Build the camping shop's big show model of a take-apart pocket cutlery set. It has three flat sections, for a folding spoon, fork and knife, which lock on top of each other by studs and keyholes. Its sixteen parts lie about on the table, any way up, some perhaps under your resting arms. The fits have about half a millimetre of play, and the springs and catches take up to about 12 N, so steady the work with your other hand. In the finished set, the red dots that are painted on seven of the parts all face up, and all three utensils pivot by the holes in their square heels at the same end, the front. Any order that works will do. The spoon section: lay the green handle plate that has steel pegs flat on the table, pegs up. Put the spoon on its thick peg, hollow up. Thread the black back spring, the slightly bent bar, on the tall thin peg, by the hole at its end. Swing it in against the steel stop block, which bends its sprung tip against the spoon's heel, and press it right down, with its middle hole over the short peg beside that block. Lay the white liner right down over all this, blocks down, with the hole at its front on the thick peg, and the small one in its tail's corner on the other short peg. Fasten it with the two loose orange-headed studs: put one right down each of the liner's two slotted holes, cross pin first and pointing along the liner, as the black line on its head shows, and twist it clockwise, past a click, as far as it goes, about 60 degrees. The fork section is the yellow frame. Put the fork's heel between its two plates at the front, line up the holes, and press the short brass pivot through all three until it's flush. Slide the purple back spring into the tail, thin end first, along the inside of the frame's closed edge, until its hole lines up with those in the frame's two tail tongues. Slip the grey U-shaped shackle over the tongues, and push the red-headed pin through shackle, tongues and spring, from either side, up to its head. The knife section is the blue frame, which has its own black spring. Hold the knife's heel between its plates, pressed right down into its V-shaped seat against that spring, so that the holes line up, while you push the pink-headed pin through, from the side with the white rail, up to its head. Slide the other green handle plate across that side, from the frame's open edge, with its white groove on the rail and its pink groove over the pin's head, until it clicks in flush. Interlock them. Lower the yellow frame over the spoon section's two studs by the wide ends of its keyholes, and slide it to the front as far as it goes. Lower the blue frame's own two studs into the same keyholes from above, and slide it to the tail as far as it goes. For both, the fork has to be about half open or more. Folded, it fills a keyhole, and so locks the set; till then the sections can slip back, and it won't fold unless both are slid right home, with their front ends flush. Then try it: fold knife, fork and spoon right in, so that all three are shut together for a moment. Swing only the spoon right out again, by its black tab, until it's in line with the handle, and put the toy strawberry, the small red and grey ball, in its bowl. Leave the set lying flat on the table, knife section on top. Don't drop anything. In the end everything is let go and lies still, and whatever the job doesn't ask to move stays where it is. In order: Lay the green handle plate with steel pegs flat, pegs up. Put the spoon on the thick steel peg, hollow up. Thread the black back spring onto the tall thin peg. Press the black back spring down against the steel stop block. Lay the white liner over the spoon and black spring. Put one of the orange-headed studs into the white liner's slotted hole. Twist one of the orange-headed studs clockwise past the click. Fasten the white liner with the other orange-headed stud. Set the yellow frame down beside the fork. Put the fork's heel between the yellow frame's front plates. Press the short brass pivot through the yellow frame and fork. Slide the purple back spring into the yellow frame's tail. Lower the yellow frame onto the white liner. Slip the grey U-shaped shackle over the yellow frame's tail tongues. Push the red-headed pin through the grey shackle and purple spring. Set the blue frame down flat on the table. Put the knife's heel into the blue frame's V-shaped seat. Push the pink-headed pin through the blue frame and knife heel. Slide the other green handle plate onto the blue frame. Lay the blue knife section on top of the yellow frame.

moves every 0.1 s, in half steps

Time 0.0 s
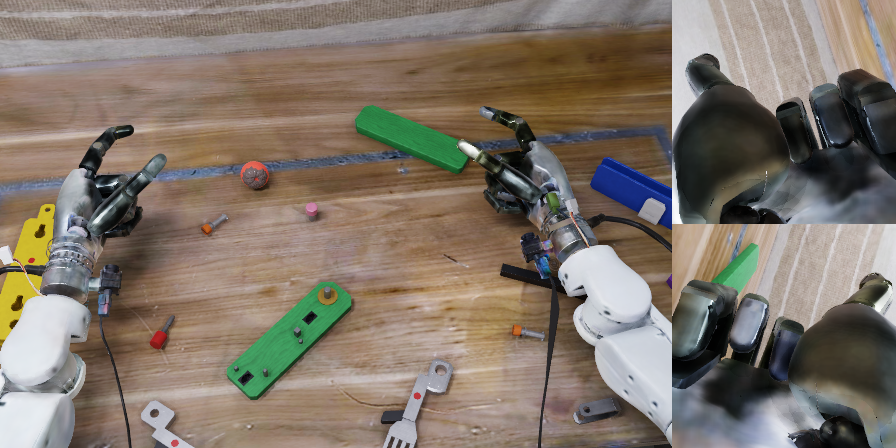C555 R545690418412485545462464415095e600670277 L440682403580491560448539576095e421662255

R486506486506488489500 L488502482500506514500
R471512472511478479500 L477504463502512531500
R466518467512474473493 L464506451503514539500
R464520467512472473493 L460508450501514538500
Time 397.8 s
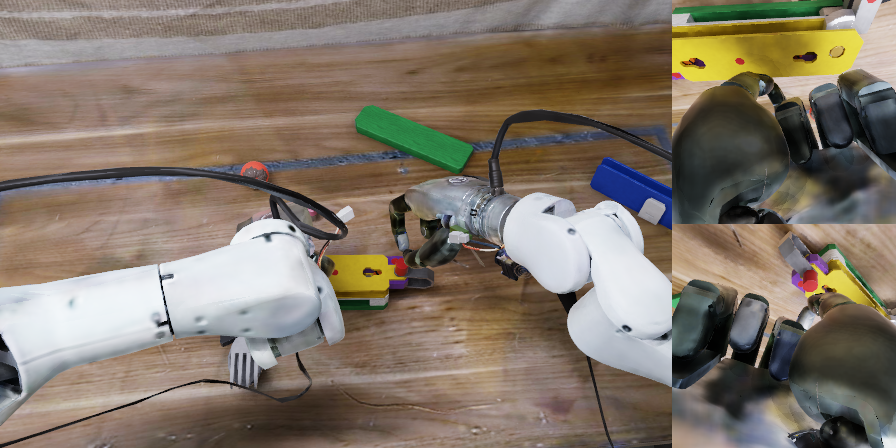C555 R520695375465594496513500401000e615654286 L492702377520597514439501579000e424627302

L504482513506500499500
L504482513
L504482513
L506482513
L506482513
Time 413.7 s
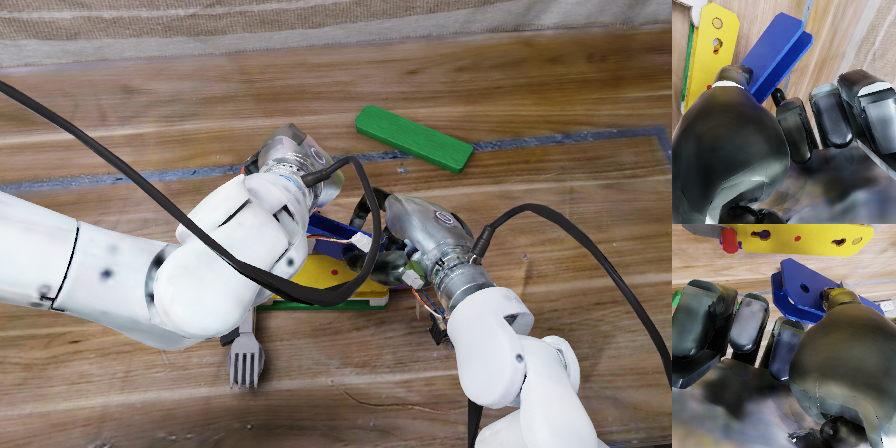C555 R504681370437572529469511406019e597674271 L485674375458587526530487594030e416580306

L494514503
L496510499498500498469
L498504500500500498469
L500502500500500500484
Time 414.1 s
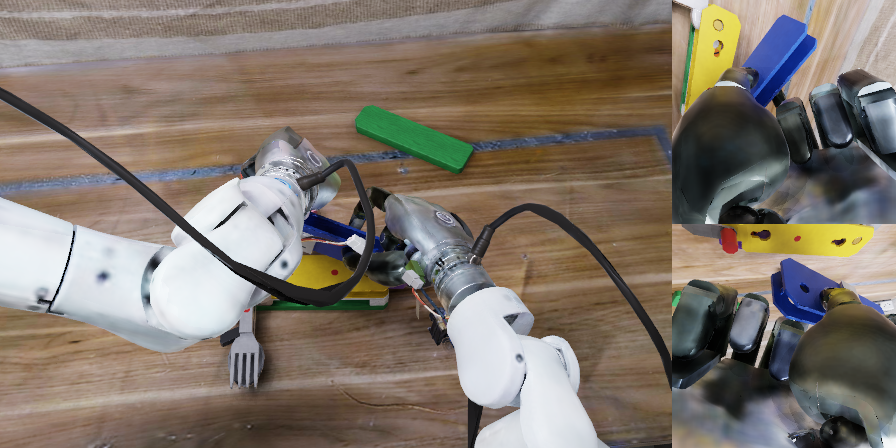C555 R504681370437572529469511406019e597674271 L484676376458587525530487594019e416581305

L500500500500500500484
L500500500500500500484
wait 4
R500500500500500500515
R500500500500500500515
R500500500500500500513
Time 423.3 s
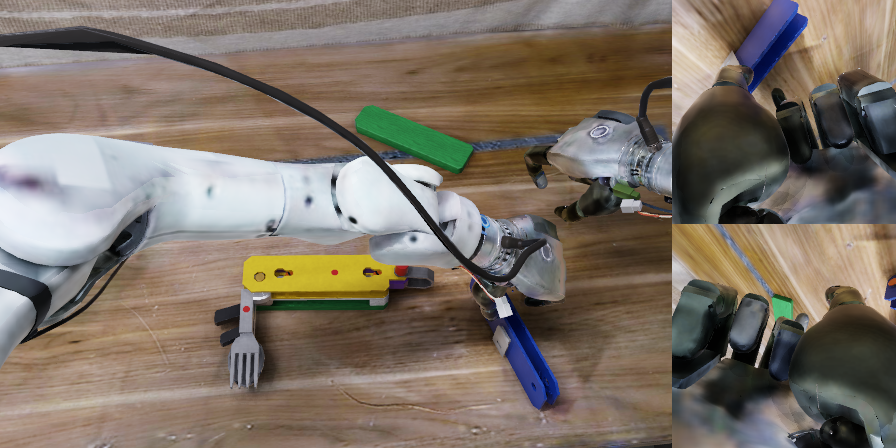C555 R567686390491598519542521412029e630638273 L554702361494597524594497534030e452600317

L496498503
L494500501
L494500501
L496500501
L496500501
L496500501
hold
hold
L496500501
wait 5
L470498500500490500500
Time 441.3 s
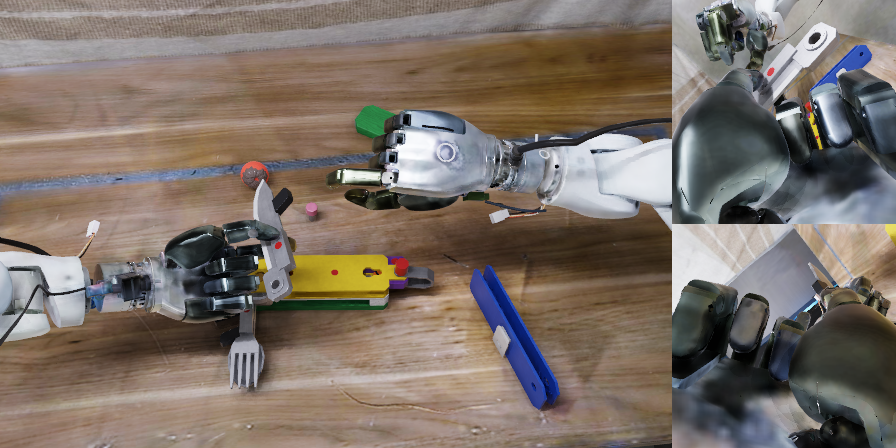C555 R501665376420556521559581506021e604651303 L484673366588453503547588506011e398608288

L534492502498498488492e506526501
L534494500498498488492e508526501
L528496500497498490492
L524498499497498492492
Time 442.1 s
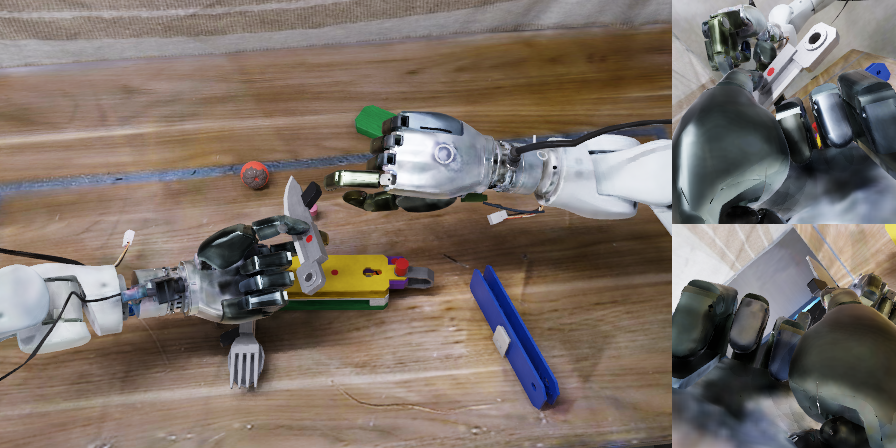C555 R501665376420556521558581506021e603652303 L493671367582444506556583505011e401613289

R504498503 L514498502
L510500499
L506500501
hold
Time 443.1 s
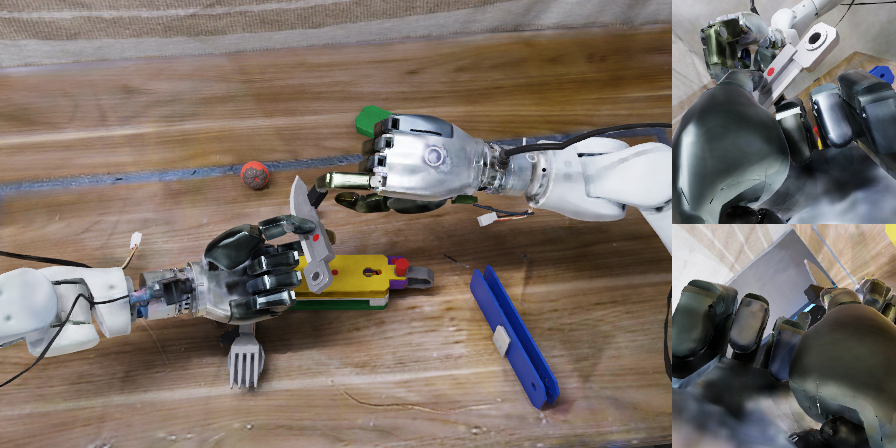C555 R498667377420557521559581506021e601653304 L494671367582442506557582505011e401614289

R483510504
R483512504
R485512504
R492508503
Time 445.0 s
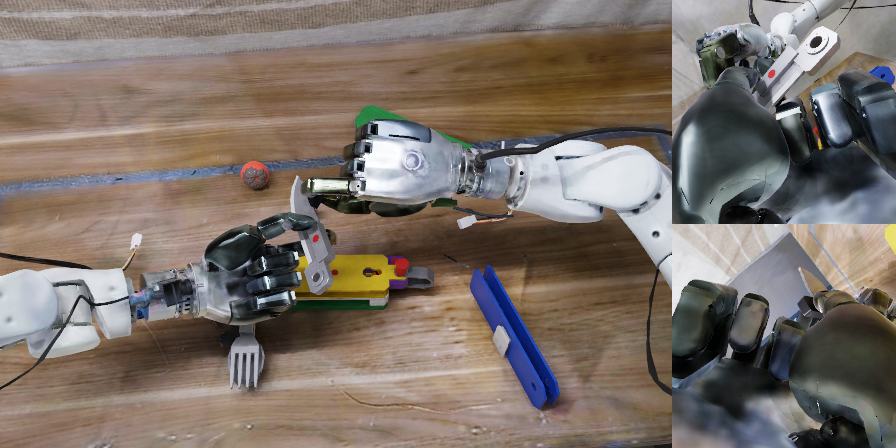C555 R494671378421558521560580506008e598654305 L494671367581442506558581505021e401614289

hold
hold
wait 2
L486510500
L474518499
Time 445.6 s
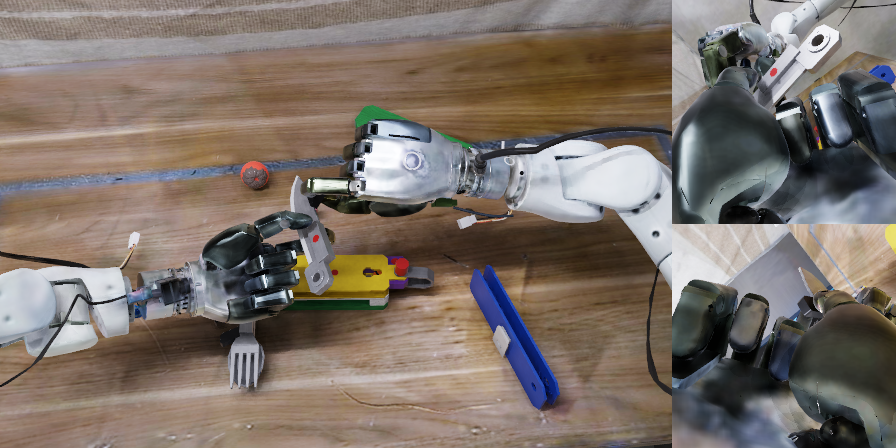C555 R494671378421558521560580506008e598654305 L493671367581442506558581505022e401614289

L470524496
L480520495
L484518496
L485516494
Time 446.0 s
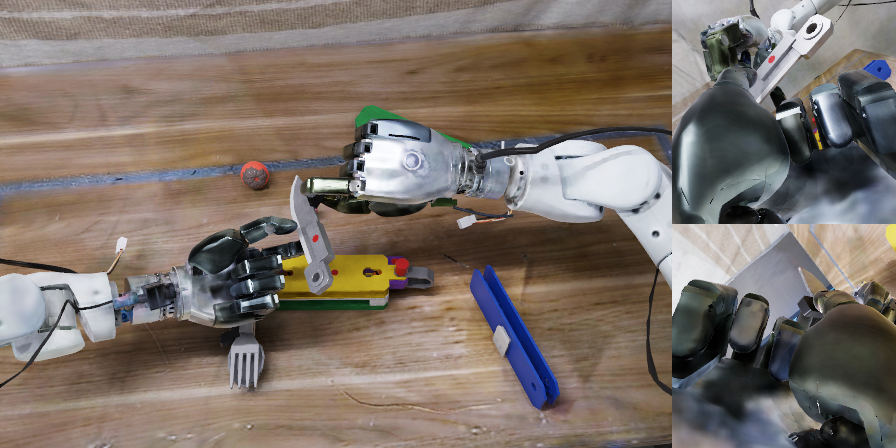C555 R494670378421557521560580506008e598654305 L489674367581442506558582505022e401615289

L485518494
L487516494
L486516496
L487516494
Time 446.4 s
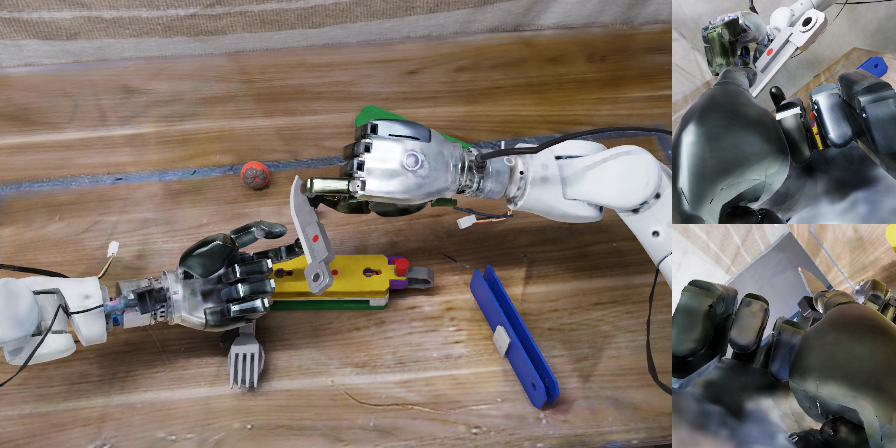C555 R494671378421557521560580506008e598654305 L486676367581442506558582505022e402616289

L489516494
L495512495
L499508496
L501504494
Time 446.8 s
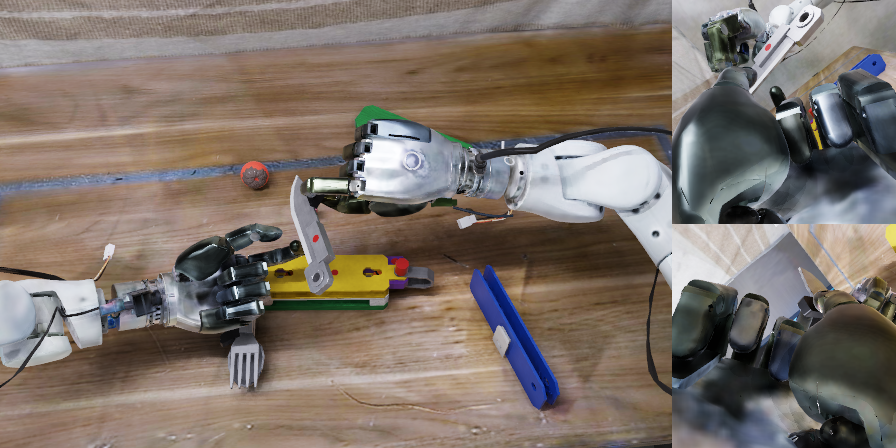C555 R494671378421558521560580506008e598654305 L485677367581442506557582505022e402617289

L501504494
L501504494
L501504496
L501504496
L501504496
L501504496
L501504496
L501504496
L501504496
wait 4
R527508493505498491494
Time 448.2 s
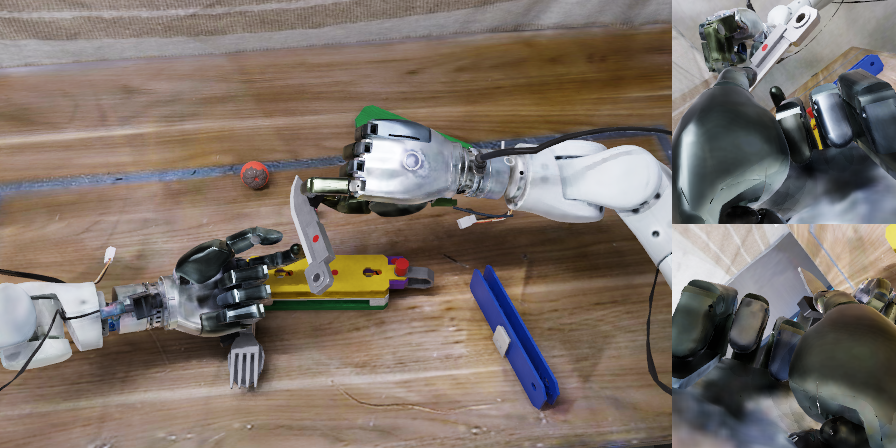C555 R495671378422558521561579507008e599653305 L485678366581442506557582505022e402617289

R554516487511496479494
R552512487511496481494
R549510482511496481494
R555518477511496477494
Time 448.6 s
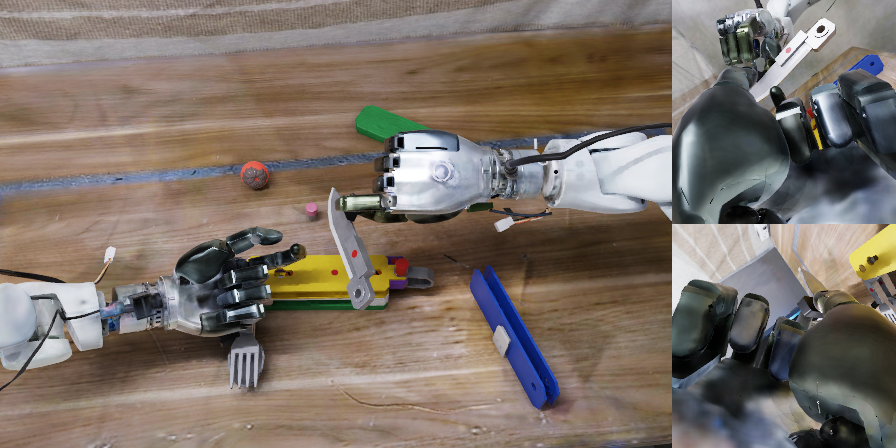C555 R506675375431568525572569513008e606649303 L485678366581442506557582505022e402617289

R551514482509496479494
R547510482509496481494
R555516479511496477494
R550514484511496479494
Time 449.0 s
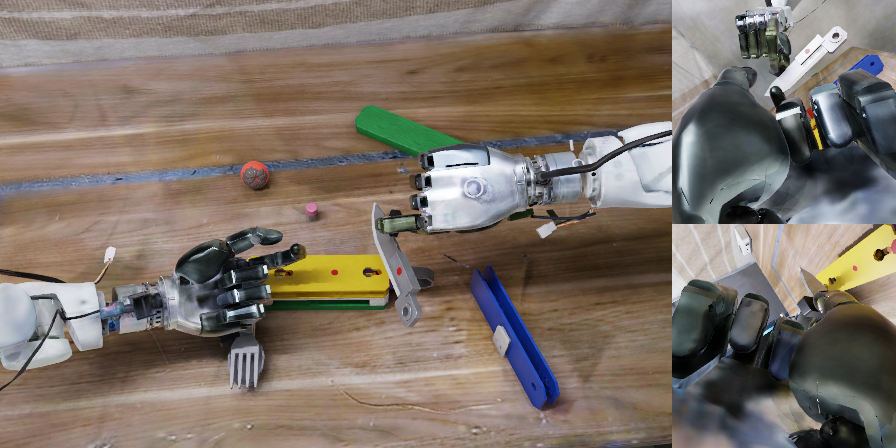C555 R518678373442576529581555519008e614643300 L485678366581442506557582505022e402617289

R549514482511494479494e536462485
R555516479511494477494e541456481
R549514482509496479494
R543516477509496481494
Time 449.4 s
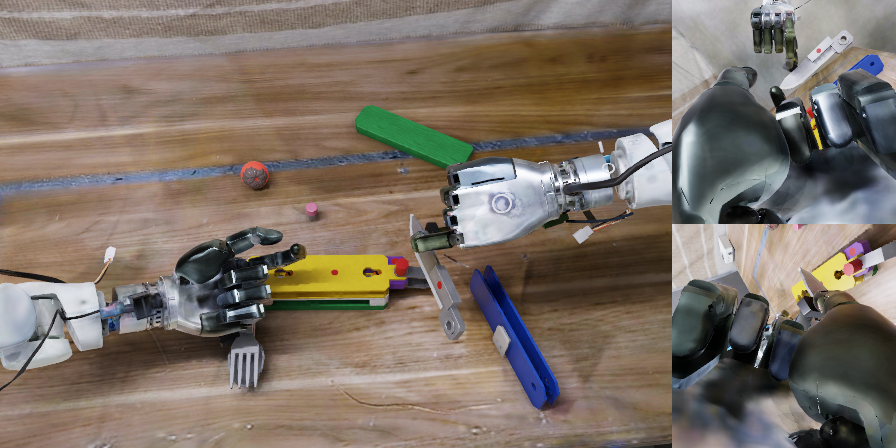C555 R528681370452582533588541524008e621636296 L485678366581442506557582505022e402617289

R555520477511496477494
R551516482511496479494
R547514482509494479494
R555518479511494477494
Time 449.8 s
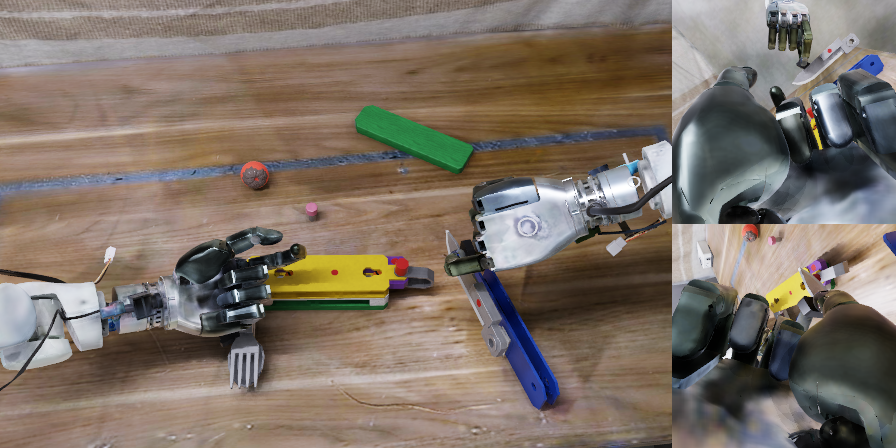C555 R538685367463585537592527529008e626630292 L485678366581442506557582505022e402617289

R548514484509496481494
R541514483508496483494
R539516483508496483494
R540516485508498483494
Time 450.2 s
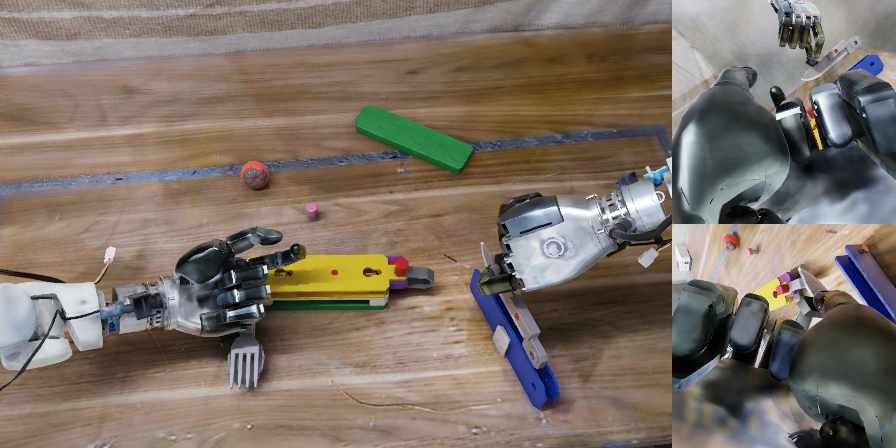C555 R549688364476587543594511532008e630624287 L485678366581442506557582505022e402617289

R528512488506498489494
R515516492503498494494e502516488
R505520495e495530493
R497518494
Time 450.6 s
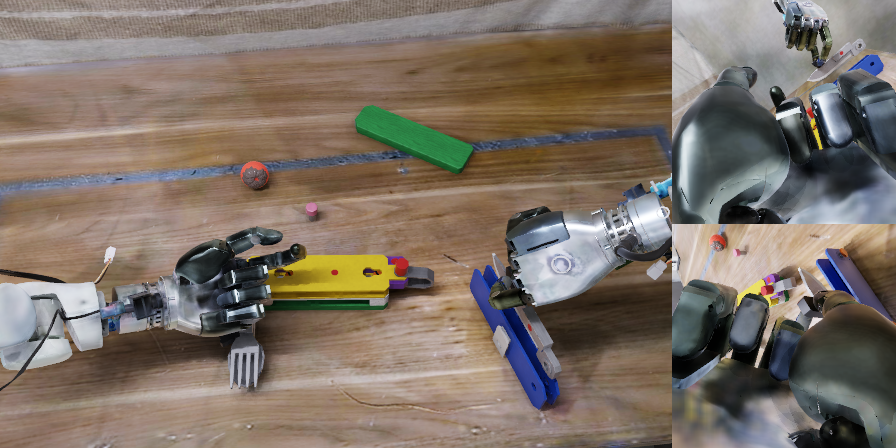C555 R553692363479587544594506533008e631624285 L485678366581442506557582505022e402617289

R502514500500500498494
R500514500
R501516496
R501518496e497522496
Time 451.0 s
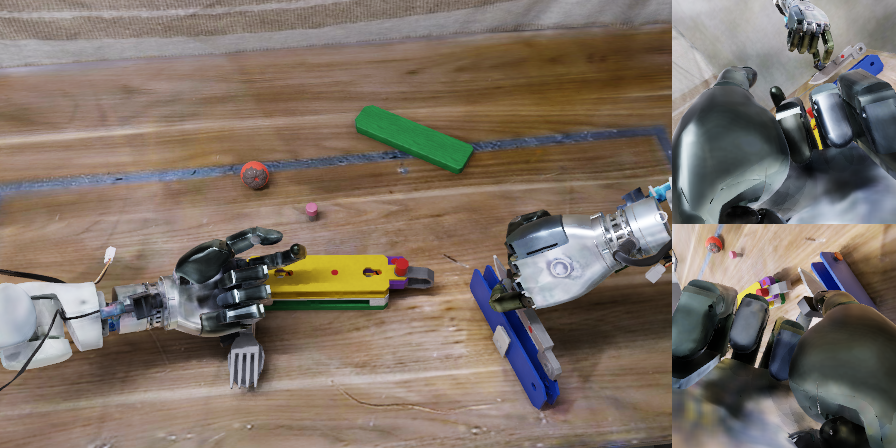C555 R553694363480587545594505533008e630626285 L485678366581442506557582505022e402617289

R499514496e495524495
R496504497
hold
hold
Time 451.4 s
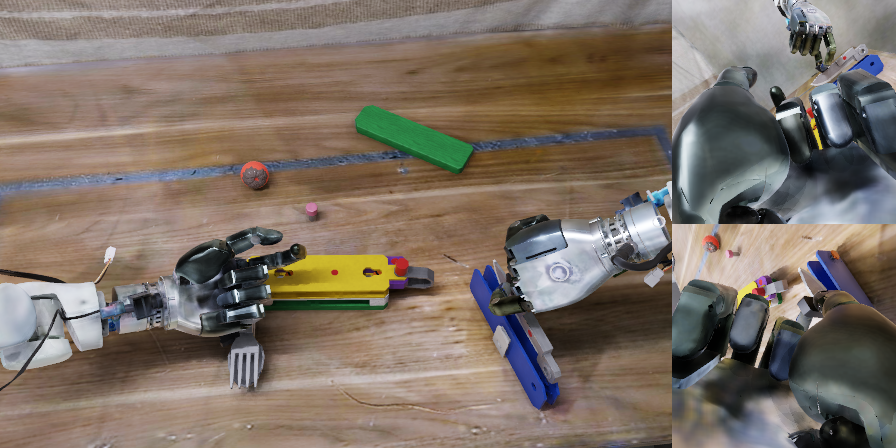C555 R553695363480587545594505533008e630628284 L485678366581442506557582505022e402617289

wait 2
R498504498
R498508498
R498510498
R498510500
R498510498
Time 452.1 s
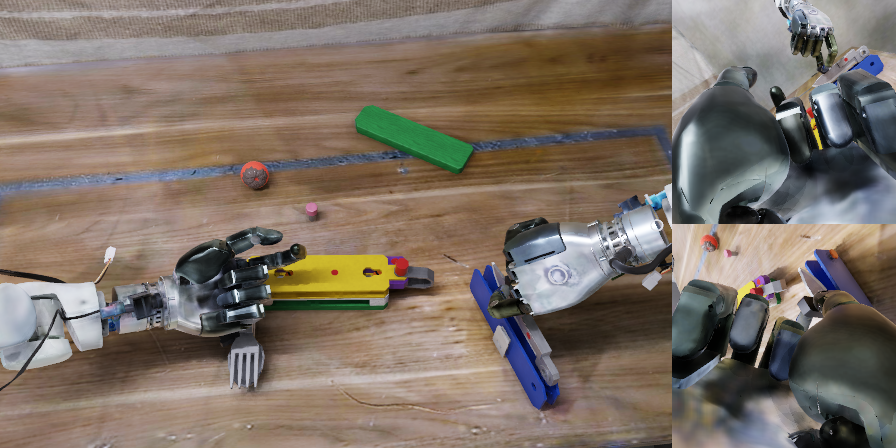C555 R553697363479587545594505533008e630629284 L485678366581442506557582505022e402617289

R498510498
R498508498
R498508498
R500508498
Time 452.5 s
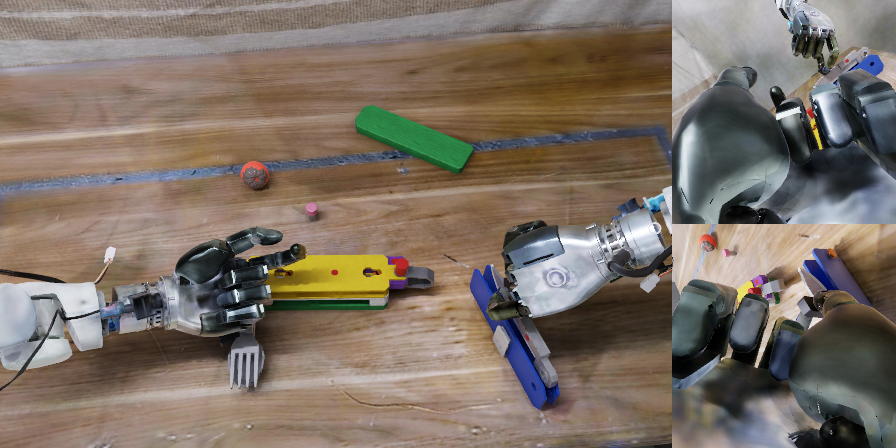C555 R553698363479587545594505533008e630629284 L485678366581442506557582505022e402617289

R500510498
R498506498
R498504498
hold
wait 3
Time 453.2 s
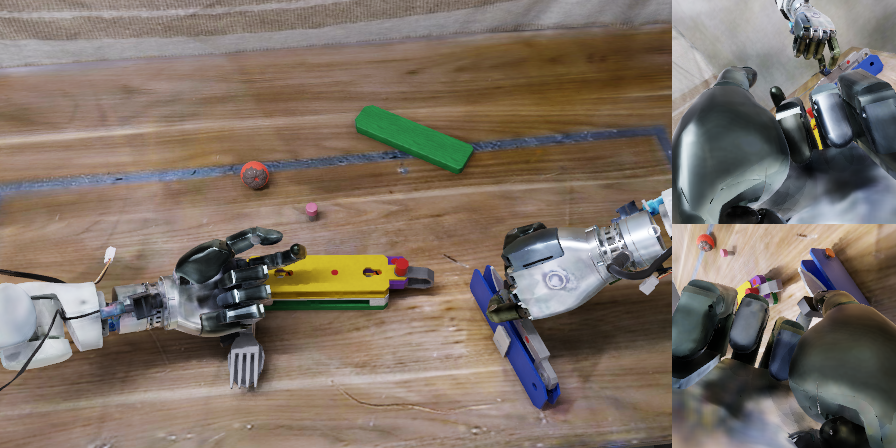C555 R553699362480587545594505533008e630630284 L485678366581442506557582505022e402617289

hold
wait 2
R500508500502500502494
R500514500
R502520498
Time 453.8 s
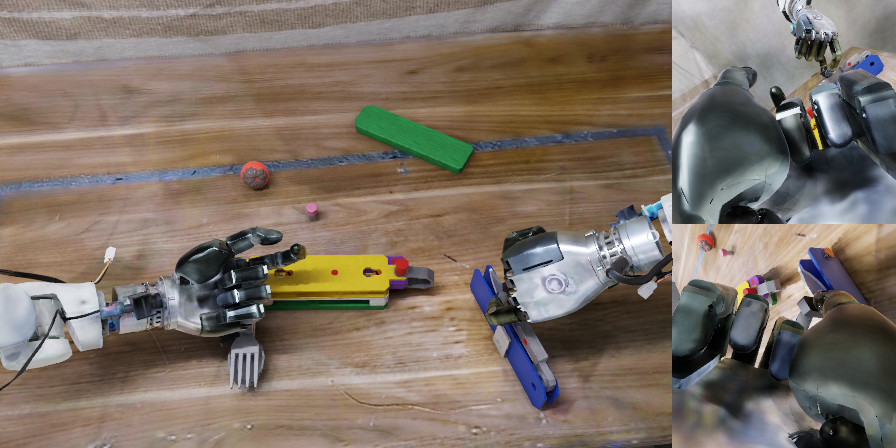C555 R553700363479587545594506533008e630630283 L485678366581442506557582505022e402617289

R500518500
R500522498
R500522498
R500514498498500500515
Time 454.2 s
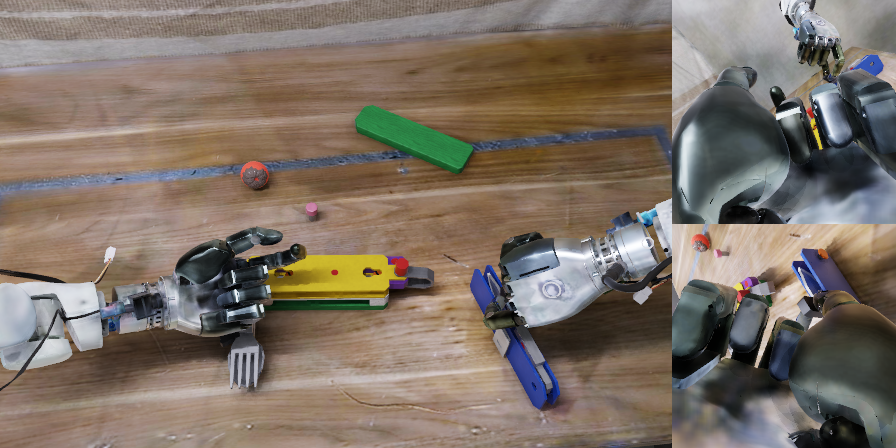C555 R553704363479587545594506533008e629632283 L485678366581442506557582505022e402617289

R500506498498500500515
R500502498498500500510
hold
hold
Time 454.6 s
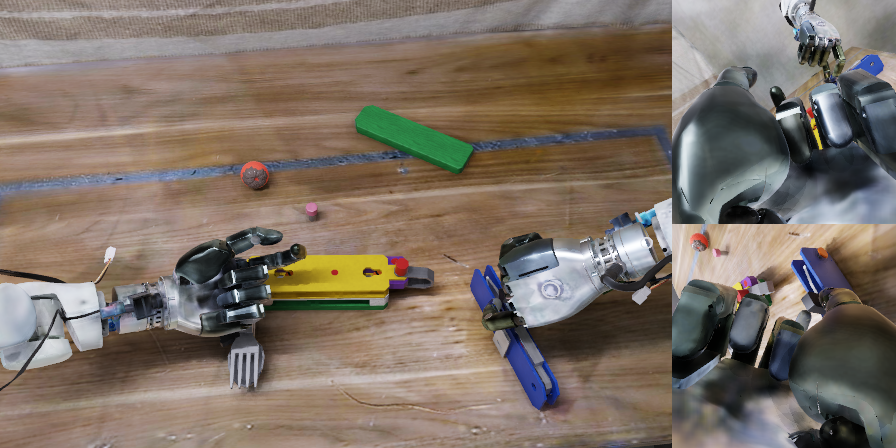C555 R553704363478587545594506533018e629632284 L485678366581442506557582505022e402617289

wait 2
R508470485
R516440470
R515450482
R507482495
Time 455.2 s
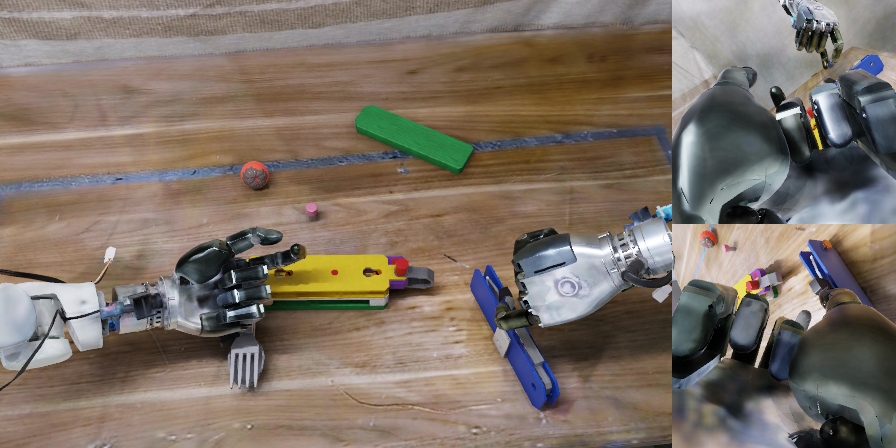C555 R555697359478587544594507533018e632626280 L485678366581442506557582505022e402617289

hold
hold
hold
hold
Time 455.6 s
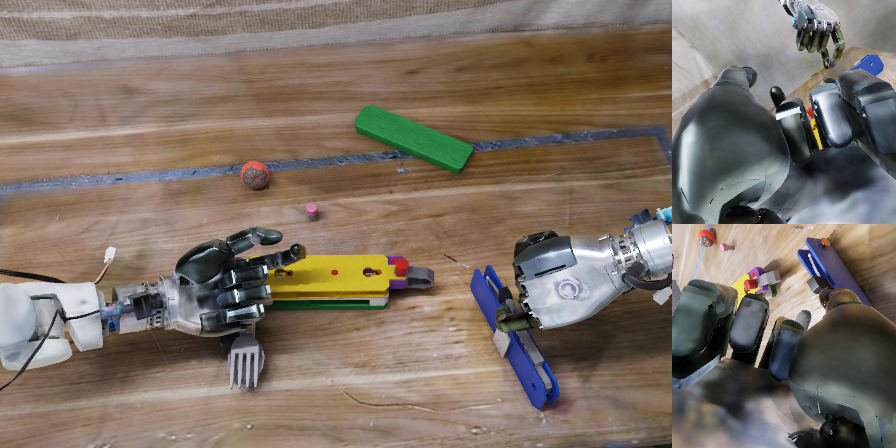C555 R555697359479587544594506533018e632626280 L485678366581442506557582505022e402617289

hold
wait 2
R482494514491510505500 L484494514511506510500
R464490526482522512500 L468488526522510519500
R455488532478526513500 L456478545529510526500
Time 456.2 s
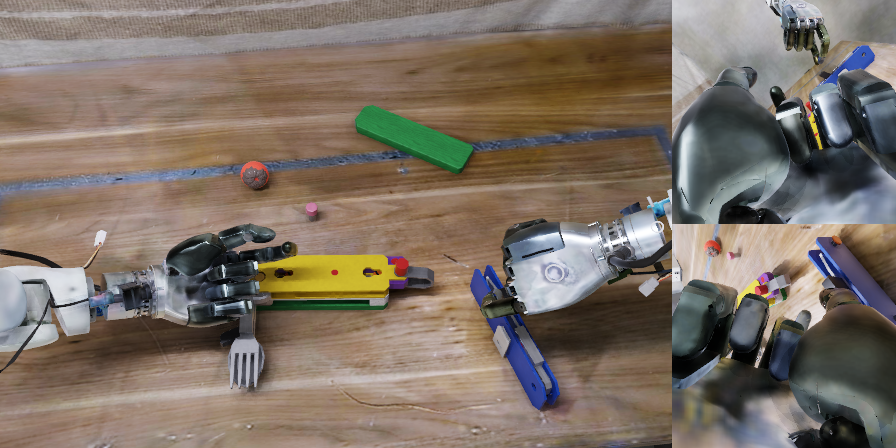C555 R550695361478589539596513523018e629631284 L482678368586449497551586509022e403615291

R461492533476526513500 L456474547531510526500
R459490535476526513500 L456476543531510526500
R461494535476528513500 L459478539531510526500
R459494533476528513500e477510533 L459480535531510526500
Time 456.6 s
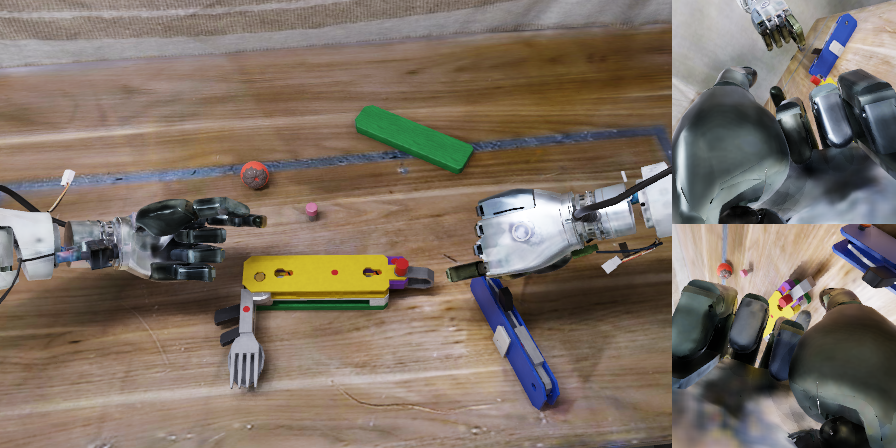C555 R541693368475593528597525501018e622640291 L474675374593468481536590524022e404610294

R463498533476528513500e486496528 L459480535531510524500
R467504534477526509500 L458484531531510524500
R462510529474526511500 L460486529529510526500
R458506531476526513505 L460486525529510526500
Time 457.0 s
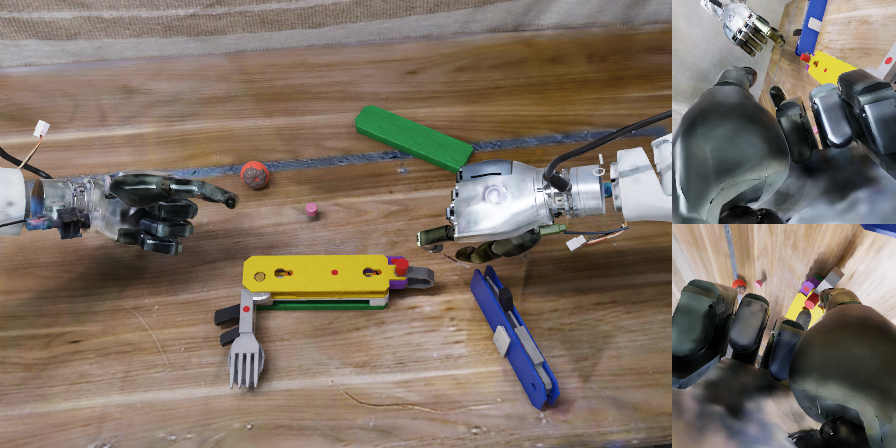C555 R533692374471594517592532478019e619641296 L466673379595490469523589540022e405606296

R459508533476528513505 L461486523531510526500
R458510531474526513500e482512514 L459490521531510526500
R458512529474526511500e482512512 L457492519529510526500
R460514529476526511500 L457494517529510526500
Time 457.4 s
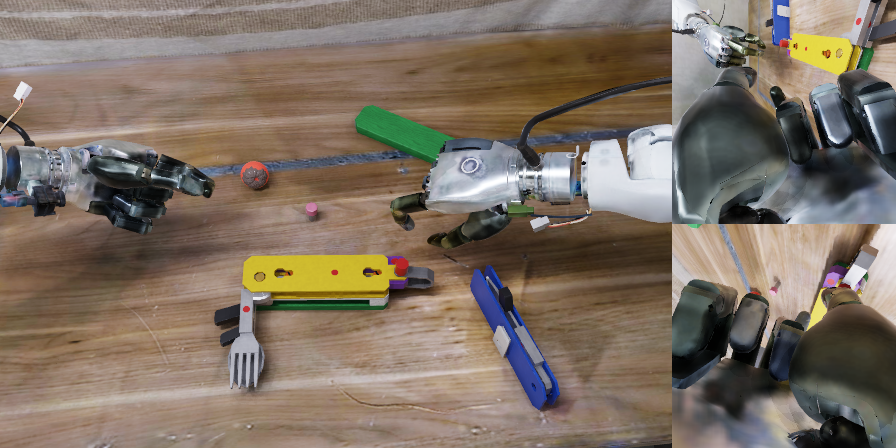C555 R525692381465593508582535455022e615644298 L459673381591514461511582556022e404602296

R456514525476526513500 L460494513529510526500e484484486
R456514526476526513500 L460496511529510524500e480484481
R456512526476526513500 L464488511532508520500
R456512526474526513500 L463494507531510524500
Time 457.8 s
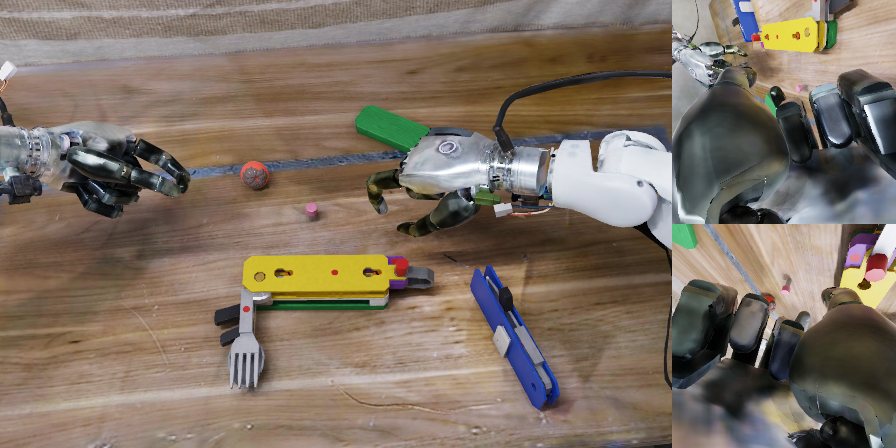C555 R516693387457590500568533435022e610650298 L452674382583538459502570571022e401599293

R456512526474526513500 L461496505529510524500
R452514526476526513500 L463494507529510524500
R454516524476526513500 L463496505529510524500
R453516522476524513500 L463496505529510524500
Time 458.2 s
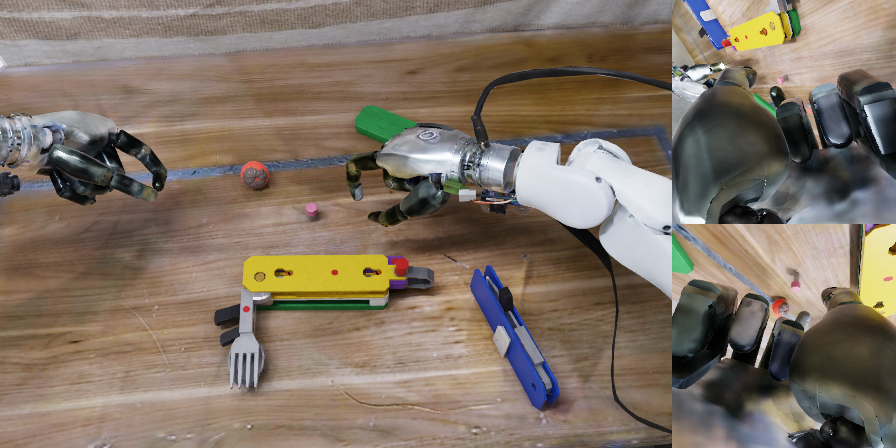C555 R508696394448585494551525418022e603656299 L445675383571560463498555584022e398594290

R452516524476526513500 L463496503529510524500
R452518526476526513500 L464498501529510524500
R452518524476526513500 L464498499529510524500
R452520526476526513500 L464500495529510524500
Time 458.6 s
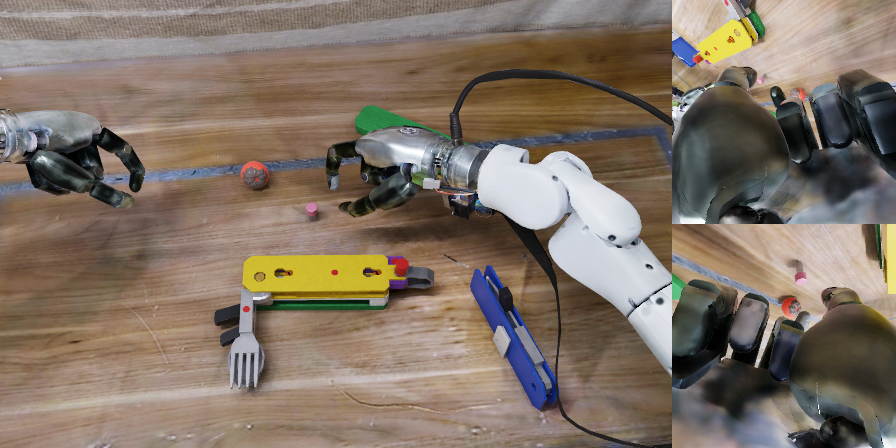C555 R499698400439579491532515406022e595661299 L438676383555578472497536593022e394590285

R452522526476526513500 L467502492529510524500
R452524526476524513500 L467504490529510522500
R454522528476526513500 L467506488529510522500
R472512516487516508500 L468510484529510524500
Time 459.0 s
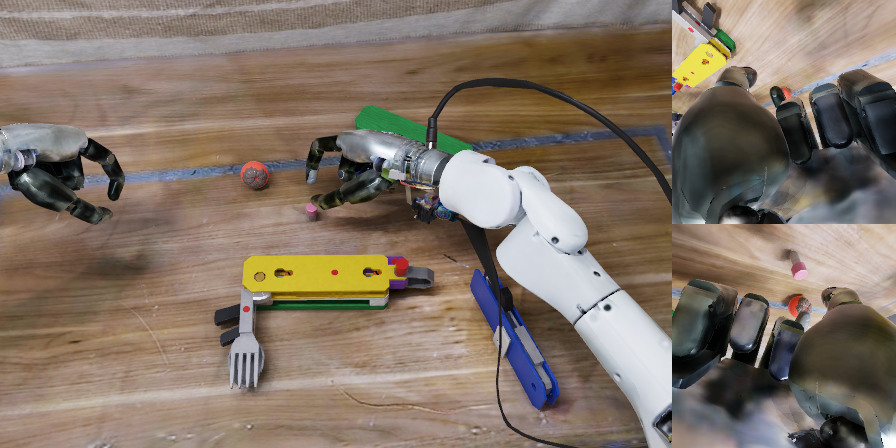C555 R491702405431571491515502401022e586665299 L431679380538591485500516599022e390588277

R488506502496504503500 L468510482529510524500e477502447
L471510478529510522500e477506445
L470510480529510522500
L473514476526510520500
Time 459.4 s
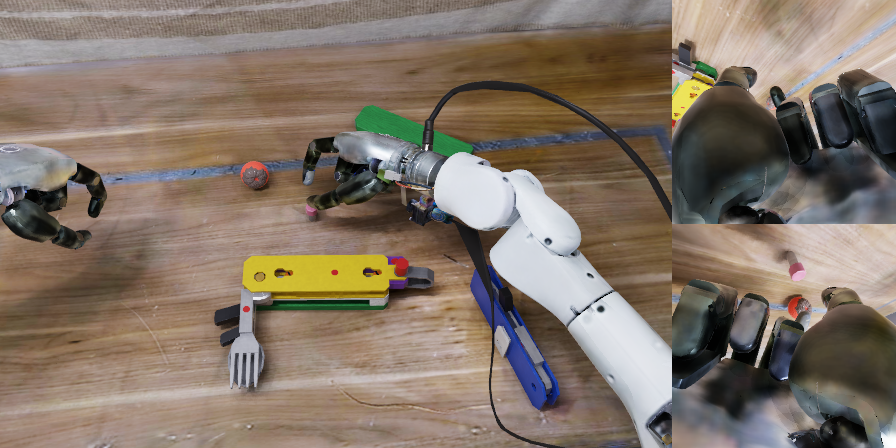C555 R491703405430571491514500401022e585665299 L425683376520598502508497600022e386588268

L477512479522506515500
L480510483519504513500
L491502491509502507500
L493500495507502505500
